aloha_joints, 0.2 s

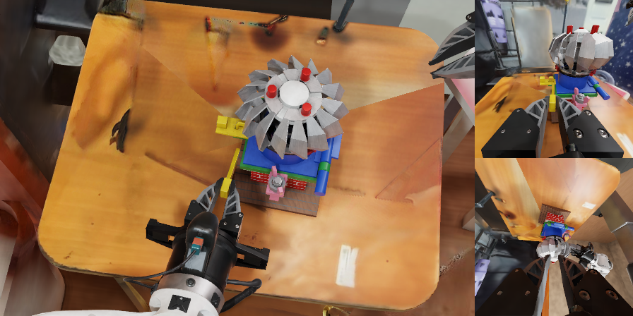R joints 4 -56 -60 -39 -85 33 -82, 491 -225 262, -7 76 -64, -100 -9 1, 16. L joints 54 -52 12 -102 -50 -19 61, 388 28 126, 90 -28 -35, -29 -96 0, 10. Camera 95 19 924, 39 -1 -92, -2 -100 0
[0.950, -0.913, 0.208, -1.775, -0.879, -0.324, 1.065, 0.12, 0.061, -0.978, -1.045, -0.681, -1.479, 0.583, -1.424, 0.20]

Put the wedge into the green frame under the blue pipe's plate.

[0.956, -0.934, 0.197, -1.755, -0.887, -0.333, 1.080, 0.00, 0.061, -0.978, -1.045, -0.681, -1.479, 0.583, -1.424, 0.19]
